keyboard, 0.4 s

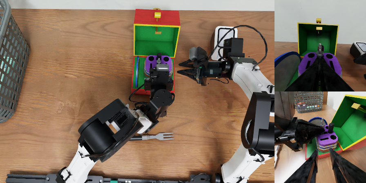R 158 765 372, -88 42 22, 25 2 97, 28. L 74 773 391, 4 6 100, 100 -3 -4, 6. Camera 893, -1 94 35, 100 1 0

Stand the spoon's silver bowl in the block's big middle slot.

L> z12
